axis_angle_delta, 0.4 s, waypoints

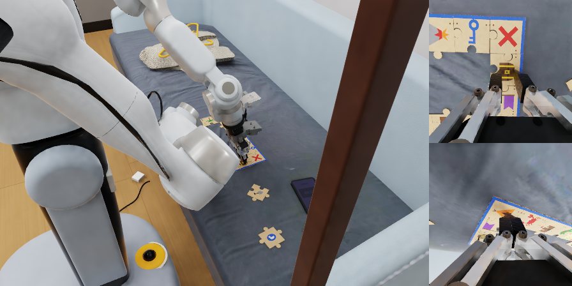R 397 85 11, 42 22 -88, -47 88 0, 0. L 509 85 14, 23 1 -97, 5 -100 0, 19. Camera 81 -682 823, 30 70 -64, 92 -40 -1

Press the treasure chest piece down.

right position: -0.1 -0.1 1.0; rotation: -0.64 0.76 0.14 0.2
left position: 0.0 0.1 0.7; rotation: 0.35 0.24 -0.91 0.3; gripper: 2.2
